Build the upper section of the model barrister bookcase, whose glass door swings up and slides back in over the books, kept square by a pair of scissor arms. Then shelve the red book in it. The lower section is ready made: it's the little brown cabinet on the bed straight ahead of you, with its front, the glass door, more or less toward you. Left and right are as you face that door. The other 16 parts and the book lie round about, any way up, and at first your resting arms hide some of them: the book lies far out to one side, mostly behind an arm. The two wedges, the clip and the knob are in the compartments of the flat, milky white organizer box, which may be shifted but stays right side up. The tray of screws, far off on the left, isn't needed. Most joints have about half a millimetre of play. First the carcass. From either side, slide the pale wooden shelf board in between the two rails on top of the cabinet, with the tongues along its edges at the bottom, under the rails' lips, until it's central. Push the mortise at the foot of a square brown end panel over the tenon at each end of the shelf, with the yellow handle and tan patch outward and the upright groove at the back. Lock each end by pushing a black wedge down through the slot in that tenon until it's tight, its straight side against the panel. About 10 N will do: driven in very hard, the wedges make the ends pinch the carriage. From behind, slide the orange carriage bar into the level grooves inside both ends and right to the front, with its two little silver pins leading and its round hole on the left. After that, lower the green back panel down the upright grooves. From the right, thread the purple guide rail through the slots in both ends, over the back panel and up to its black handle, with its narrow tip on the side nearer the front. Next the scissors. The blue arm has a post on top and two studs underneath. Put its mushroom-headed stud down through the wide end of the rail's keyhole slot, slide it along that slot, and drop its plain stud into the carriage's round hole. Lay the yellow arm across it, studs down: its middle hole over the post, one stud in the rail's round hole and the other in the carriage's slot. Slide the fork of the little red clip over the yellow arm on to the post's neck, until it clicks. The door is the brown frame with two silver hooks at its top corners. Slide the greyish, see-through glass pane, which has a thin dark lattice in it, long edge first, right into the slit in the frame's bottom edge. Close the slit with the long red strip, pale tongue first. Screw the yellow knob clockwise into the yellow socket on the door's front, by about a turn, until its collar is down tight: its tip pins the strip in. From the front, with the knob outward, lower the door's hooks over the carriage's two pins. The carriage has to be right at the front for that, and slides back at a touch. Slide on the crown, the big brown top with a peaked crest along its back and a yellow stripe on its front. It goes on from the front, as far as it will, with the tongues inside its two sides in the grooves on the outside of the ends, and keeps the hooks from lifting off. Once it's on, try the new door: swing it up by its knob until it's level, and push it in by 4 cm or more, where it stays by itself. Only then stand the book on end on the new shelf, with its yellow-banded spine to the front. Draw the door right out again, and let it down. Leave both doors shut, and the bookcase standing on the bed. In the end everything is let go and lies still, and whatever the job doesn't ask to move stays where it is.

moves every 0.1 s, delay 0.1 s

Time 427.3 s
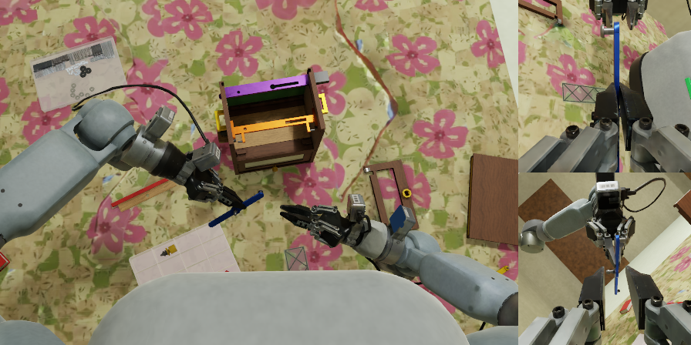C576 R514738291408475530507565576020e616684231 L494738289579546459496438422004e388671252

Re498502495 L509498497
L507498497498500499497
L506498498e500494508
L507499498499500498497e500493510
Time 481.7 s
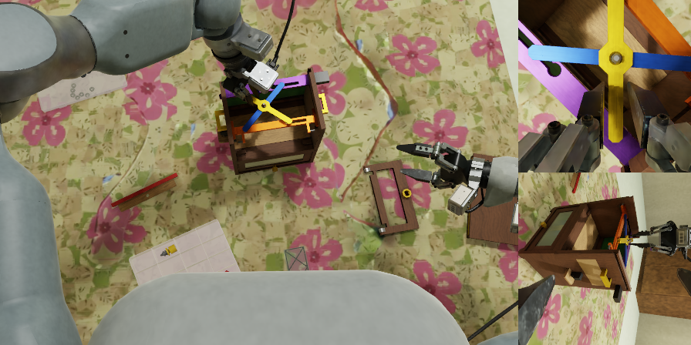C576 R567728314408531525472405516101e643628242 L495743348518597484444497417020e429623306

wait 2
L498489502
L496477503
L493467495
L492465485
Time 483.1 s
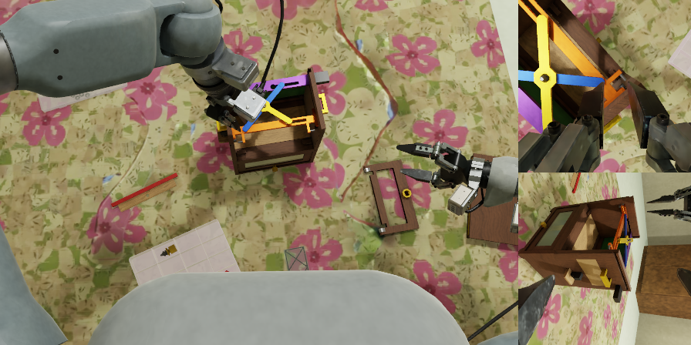C576 R567728314408531525472405516101e643628242 L489728326518597485445497416020e409612298

L496502474e484506491
L496505468
L495508460
L496505472
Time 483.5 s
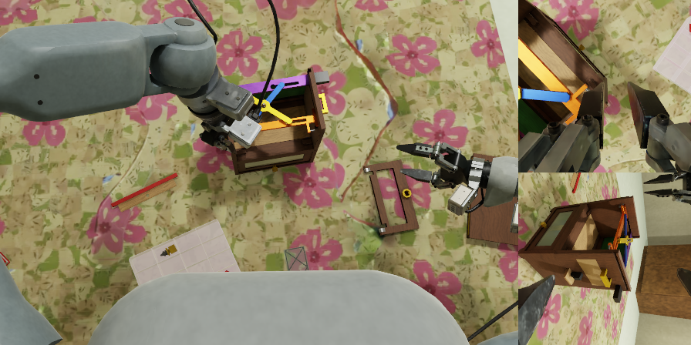C576 R567728314408531525472405516101e643628242 L488730315518597485445497417020e403614295

L495508473499500500500
L494511471
L492515461
L496509472
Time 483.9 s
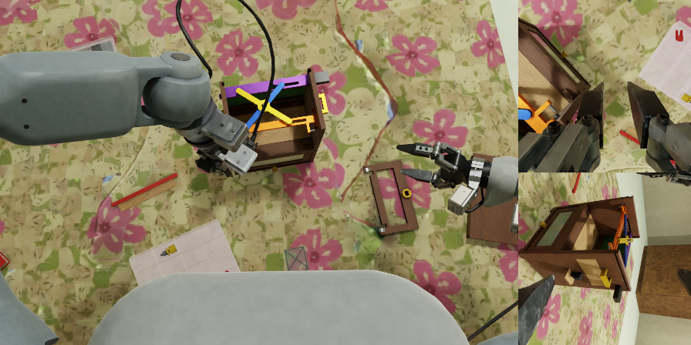C576 R567728314408531525472405516101e643628242 L486734305518597485445498416020e399615292

L496511474499500500500
L495515472
L492520463
L495513474
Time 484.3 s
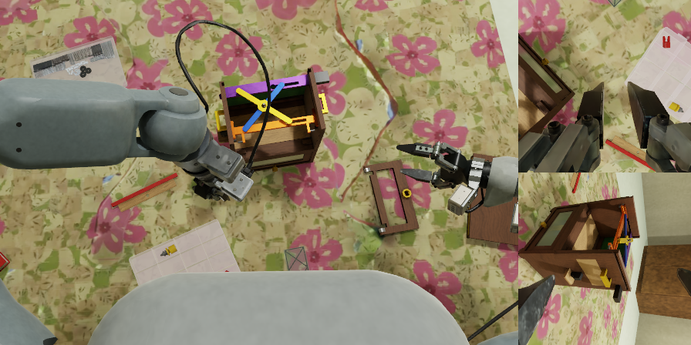C576 R567728314408531525472405516101e643628242 L484739294519597486446498416020e397619290

L495514477499499500500
L495519476
L493524466
L496516476
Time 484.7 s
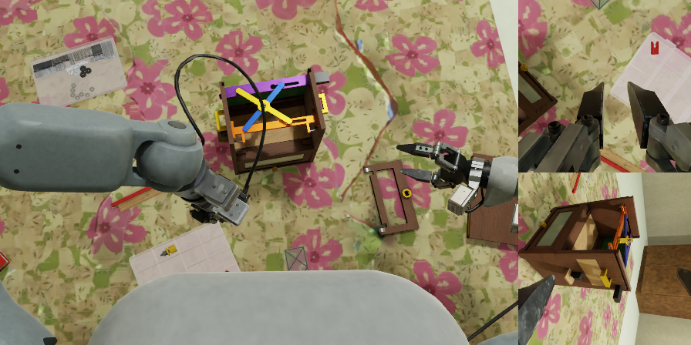C576 R567728314408531525472405516101e643628242 L483746285519597486446498416020e395624288

L495517479
L495523479
L493528471
L495518479
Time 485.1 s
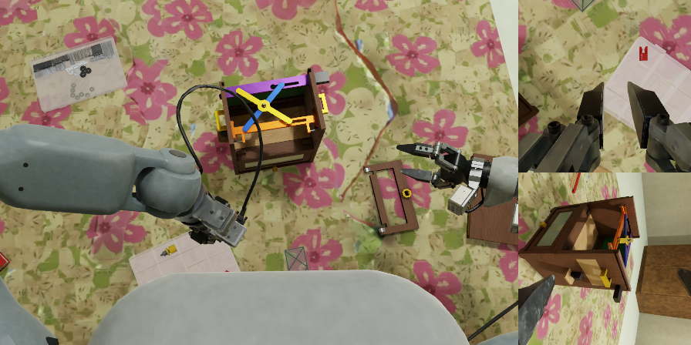C576 R567728314408531525472405516101e643628242 L482754277519597486446498416020e395629287

L496520482e506509503
L497526483500499500500e508514504
L494532477
L495521484
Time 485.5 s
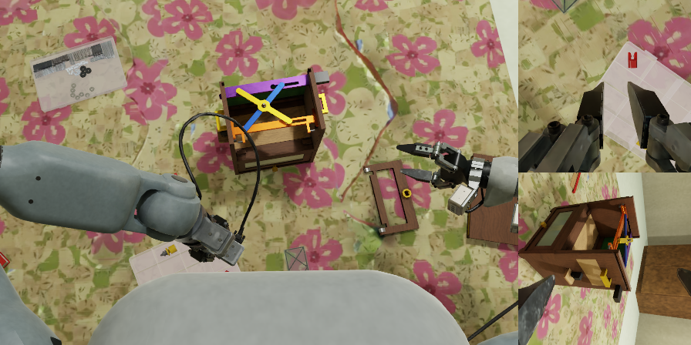C576 R567728314408531525472405516101e643628242 L481764270519597486447498415020e397635288

L497522487
L498529489
L496534484
L496524489
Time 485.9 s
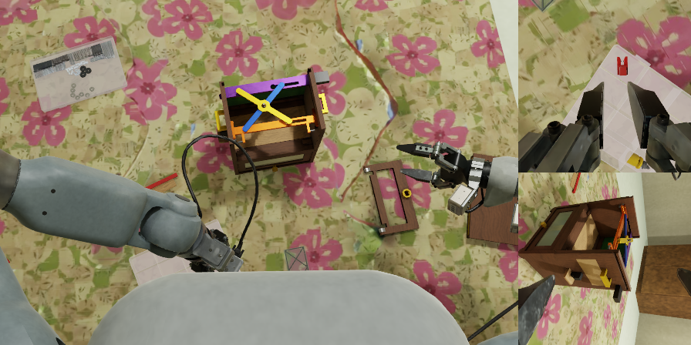C576 R567728314408531525472405516101e643628242 L480774265519597485447498415020e399642288

L498519493
L500519497
L500518496
L499515497e509507504
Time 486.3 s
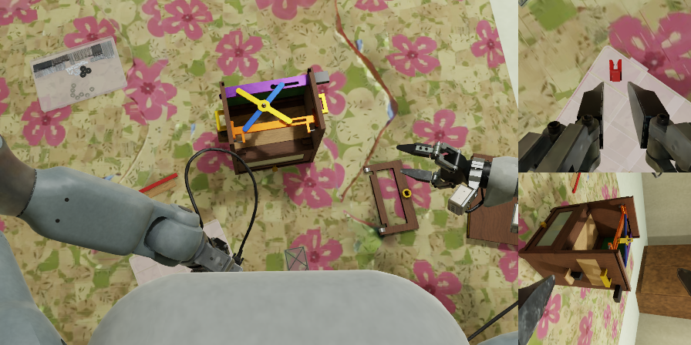C576 R567728314408531525472405516101e643628242 L480782262519597485447497415020e401648287

L500512498e509505504
L499510499
L499508498
L499507497
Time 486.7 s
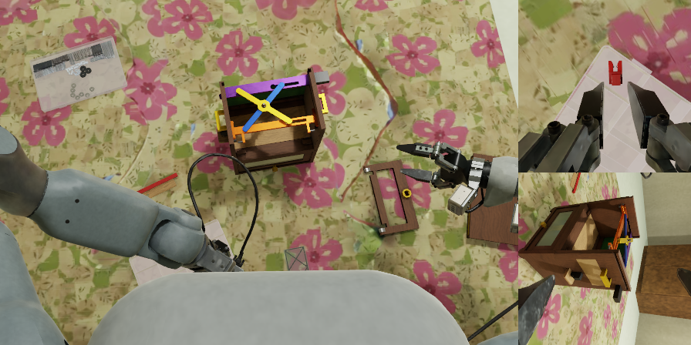C576 R567728314408531525472405516101e643628242 L480787261519597485447497415020e404651288

L499507498
L500507498
L500506499
L500503499e506499504
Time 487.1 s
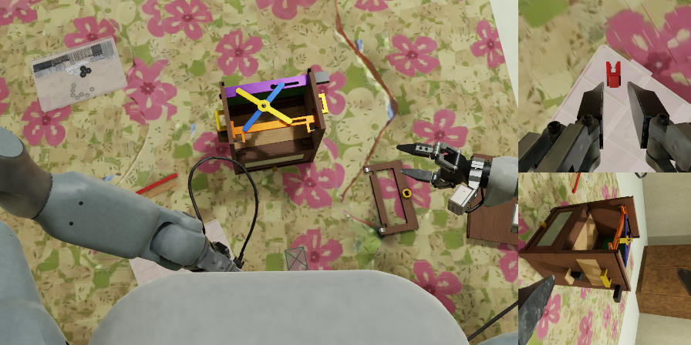C576 R567728314408531525472405516101e643628242 L480790261519597485447497415020e405653288

Le505498504
hold
hold
hold
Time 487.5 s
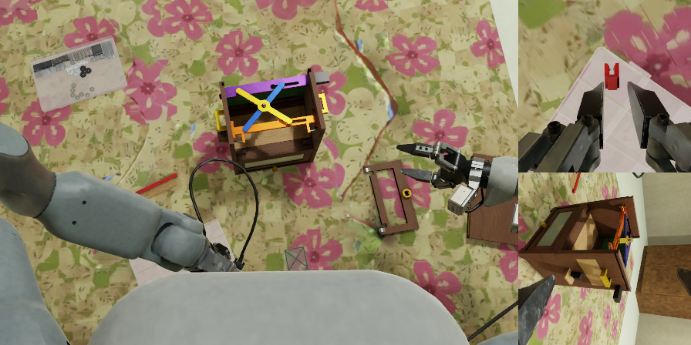C576 R567728314408531525472405516101e643628242 L480790260519597485447497415020e406653289

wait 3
L500502500502499503494
L499505501504499506494
L502505497504500507495
L503506497504499508500
L504506497504499508500e525511508
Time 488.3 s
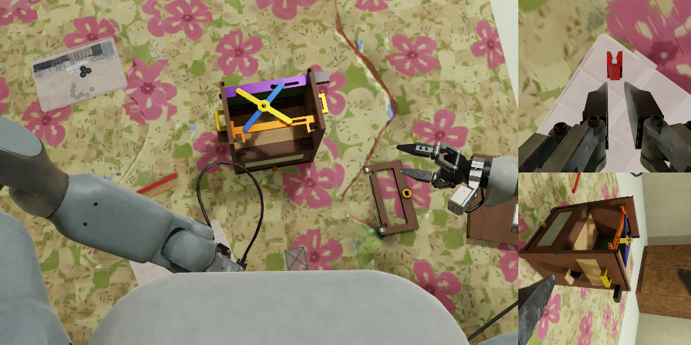C576 R567728314408531525472405516101e643628242 L479792262509599491448497414014e410655290

L503504497503500505500e522504509
L500502499
L497501500
hold
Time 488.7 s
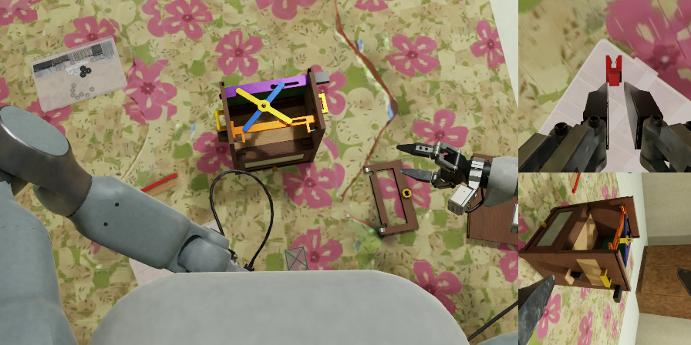C576 R567728314408531525472405516101e643628242 L480793261503600494449497414014e417658293

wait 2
L500505500
L500509500
L500508499
L500507498e513498506
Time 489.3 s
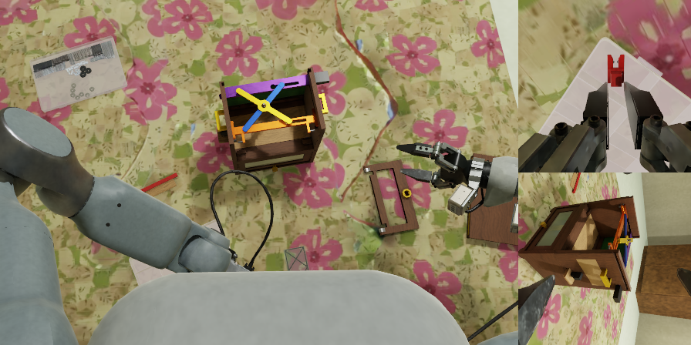C576 R567728314408531525472405516101e643628242 L480795261503600494449497414014e418658293

L501507499e516497508
L500507501
L499508502
L500505499
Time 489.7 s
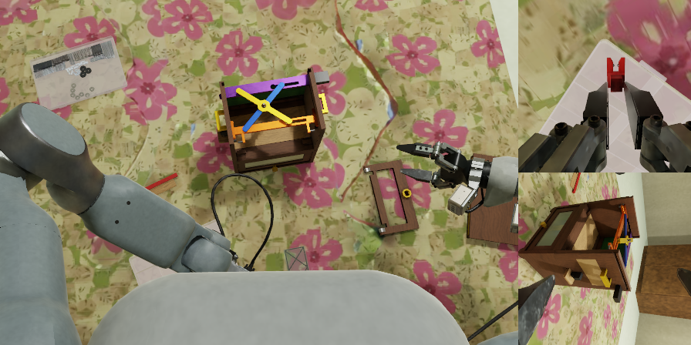C576 R567728314408531525472405516101e643628242 L480798261503600494449497414014e422658295

L500505498e511498505
L501506498e514498506
L500504501
L498502501
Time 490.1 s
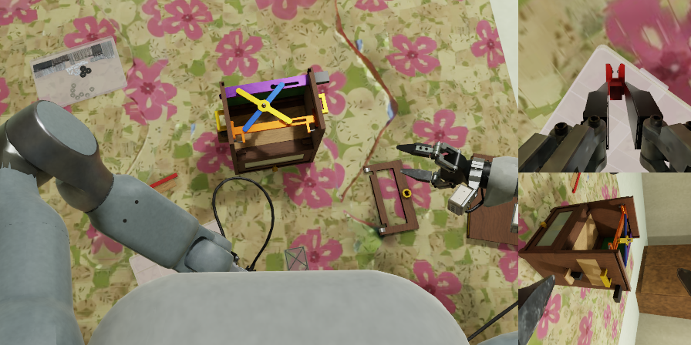C576 R567728314408531525472405516101e643628242 L480800260503600494449497414014e425658296

hold
hold
hold
L500500501500499500486
L500500501500499500486
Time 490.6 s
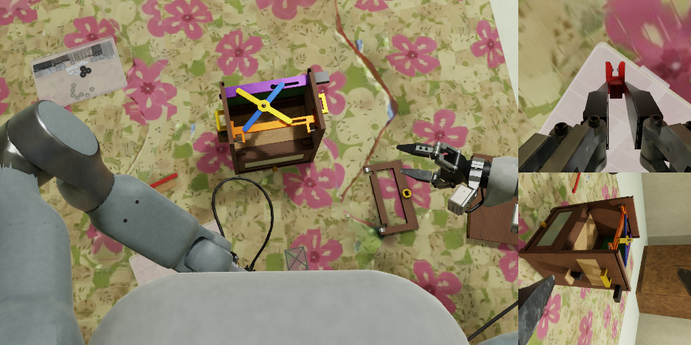C576 R567728314408531525472405516101e643628242 L480800261503600494449497414011e426658296

L500500500500500500492
L501500500500500500492
L501500500500500500492
L501489500
L501478500
L502469499
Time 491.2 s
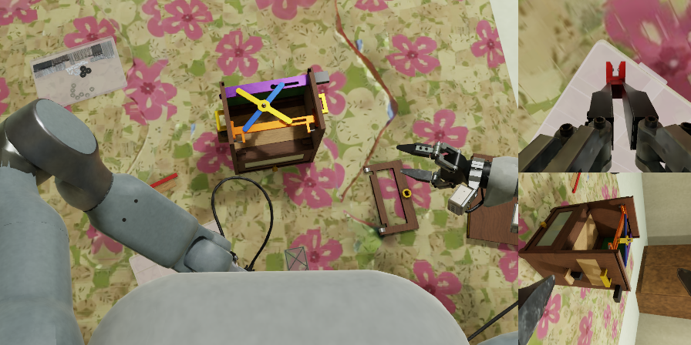C576 R567728314408531525472405516101e643628242 L480798261503600494449496414009e425656297

L503465497e500472512
L507455501499502499492e504462516
L508447506500505499492
L510445516500504499492
